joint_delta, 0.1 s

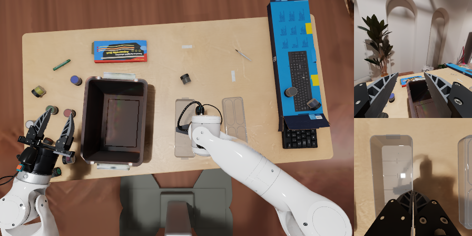R joints -22 -67 0 -72 145 34 -67, 473 -62 30, 10 2 -99, -2 -100 -2, 1. L joints 100 -64 -112 -108 -29 21 -28, 507 330 260, 96 -28 -9, -28 -96 4, 55. Camera 444 18 875, 9 -1 -100, 0 -100 1

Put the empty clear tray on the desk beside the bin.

R502505501489504496494516 L514538467562495518473499
